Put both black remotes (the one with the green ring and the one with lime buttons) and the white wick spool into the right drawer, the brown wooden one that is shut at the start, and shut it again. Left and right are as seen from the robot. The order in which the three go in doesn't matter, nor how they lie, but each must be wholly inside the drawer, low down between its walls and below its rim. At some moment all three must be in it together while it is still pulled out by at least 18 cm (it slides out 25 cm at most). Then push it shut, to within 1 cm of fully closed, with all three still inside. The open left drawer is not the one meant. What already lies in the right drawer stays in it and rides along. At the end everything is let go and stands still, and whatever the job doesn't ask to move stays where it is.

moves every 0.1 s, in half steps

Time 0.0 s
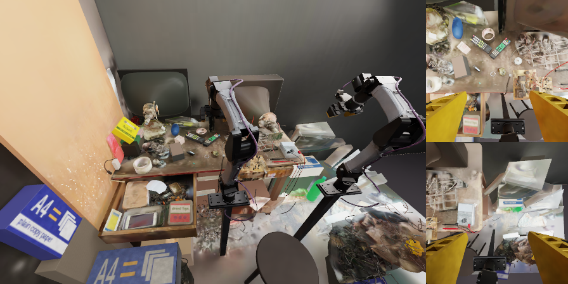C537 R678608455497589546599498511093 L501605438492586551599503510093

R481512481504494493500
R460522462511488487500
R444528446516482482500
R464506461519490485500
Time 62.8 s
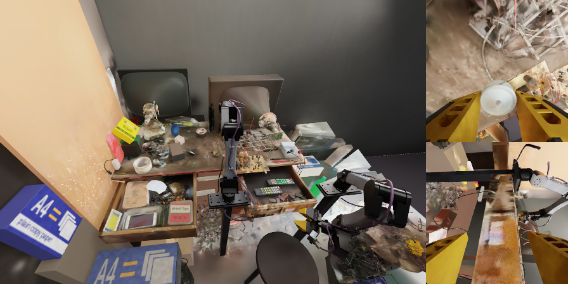C537 R608700355412510546491400504089 L523655467508598516590500456047

R500500500500500500481 L516500444500492500490
R500500500500500500490 L520500418500490500490
L514502437502488501490
R500500500500500500481 L512504445502486501490
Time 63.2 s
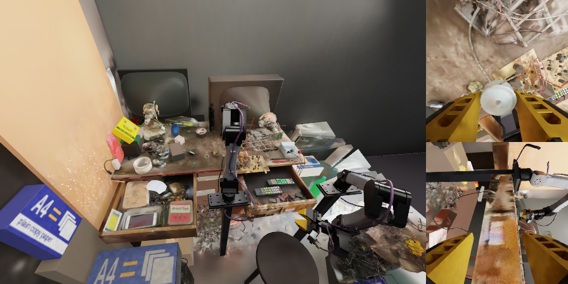C537 R608700355412510546491400504070 L527652455509598515590499457047

R500500500500500500481 L513512441502484501490
R500500500500500500490 L516516425499482502490
L510510442501484503490
R499502504501502498489 L512508449503482503490
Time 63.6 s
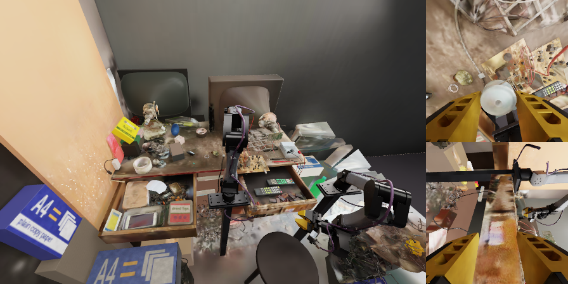C537 R608700355412510546491400504053 L531652444510598516592497461047

R498502508499504497489 L517512442501480504490
R498502512499504496494 L522518425498480506490
R498502514499504496500 L513514445498482506490
R498504512497504495489 L515514448498478506490
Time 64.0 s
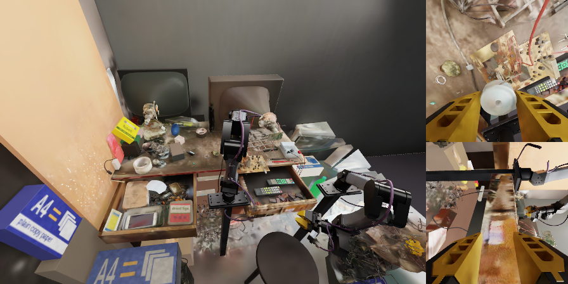C537 R608700355412510547491400503043 L537651434510598519593497464047

R494504513496506494489 L521518442496476507490
R492504512495508496494 L532520426493476508490
R493504508495506496500 L518516445496478507490
R495502509495506496489 L519518447495474509490
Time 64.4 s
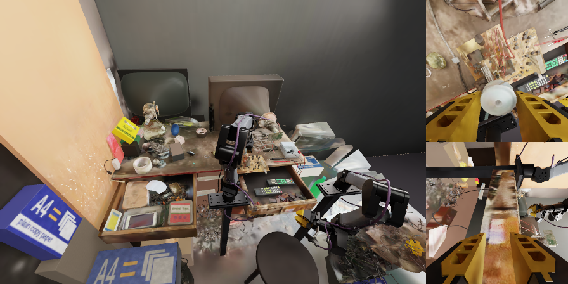C537 R608701357413511549489401503032 L545650425511597520595496468047

R496502511496506494489 L526522445492472510490
R495502515494506494494 L540524435492472510490
R496502513496506494500 L522520452494474511490
R496502507495504496500 L521520461496470511490
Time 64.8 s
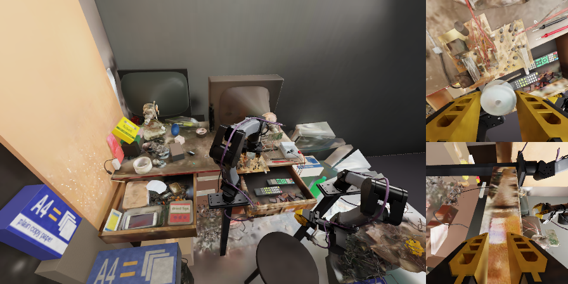C537 R608701359414513550488401505024 L554651417511598519596495472047

R496502501495502496500 L529522463496470511490
R496502501 L547522458496470513490
R494500498 L530522472496472513490
R494500500 L534520486498470514490
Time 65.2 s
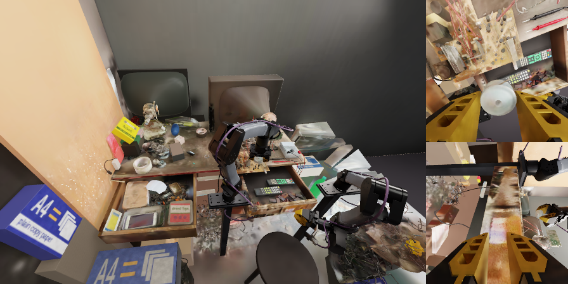C537 R608701359415514550487401505024 L563652409509598516597495478047

R496500501 L546514494503470511490
L564512491505474512490
L547514496503476509490
L546514500505474510490
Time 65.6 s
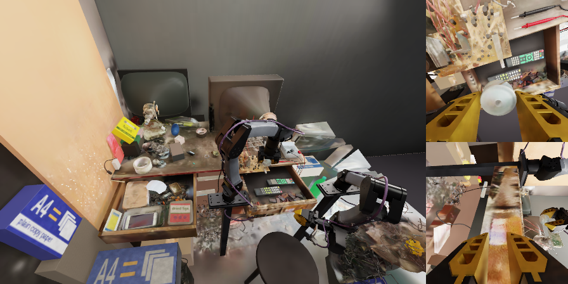C537 R607701359415515550486401507024 L573653405507599515599496485047

L554514503505474510490
L572514498507476511490
L551516500505480510490
L546518500506478513490
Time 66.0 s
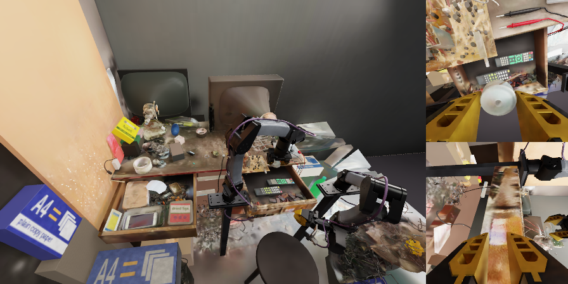C537 R607701359415516550486401507024 L585653402506599515599495491047

L552518502506478513490
L570520498506478513490
L546524500506480513490
L542524501506480514490
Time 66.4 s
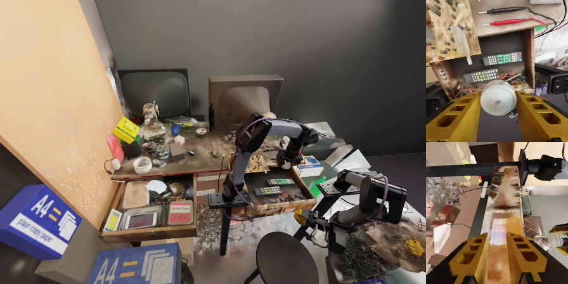C537 R607701359415516550486401507024 L598653400506599515600494496047

L546522500506478514490
L564524498506480514490
L542528499505482516490
L534544498506482519490
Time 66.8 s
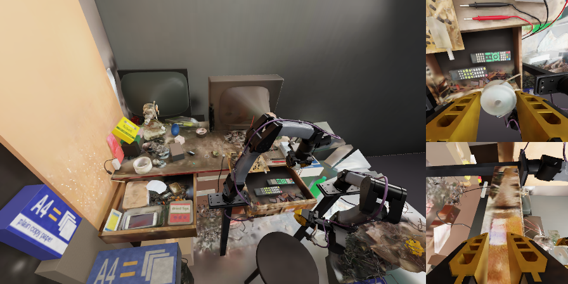C537 R607701359415516550486401507024 L610653398507599515600493502047

L534556500506482519490
L544566500507482517490
L528588503507484517490
L510602508508486515490
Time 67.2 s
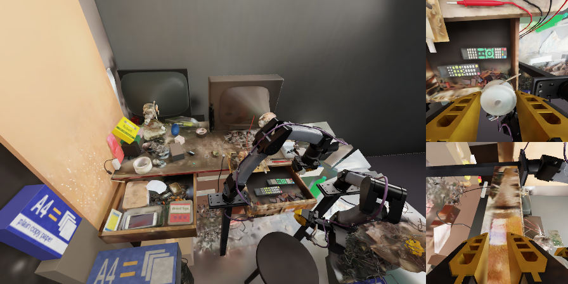C537 R607701359415516550486401507024 L617660395503599514600496506047

L502602513509488511490
L496614518510492509490
L494624517510494509490
L494620517510494509490
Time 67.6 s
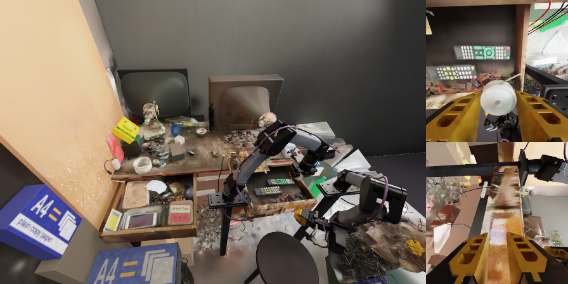C537 R607701359415516550486401507024 L617672395501599514600498508047

L496622520510494508490
L496620520510494508490
L492618518510494508490
L489592520510496508490
